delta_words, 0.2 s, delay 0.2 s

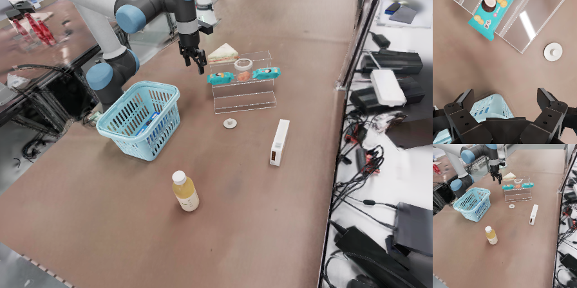R -148 520 854, -3 100 -1, 65 1 -76, 85. Camera 759, -9 76 65, 99 11 0

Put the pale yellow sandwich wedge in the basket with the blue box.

R right 69 down 1 away 102 cw 9 tipright 1 open 1
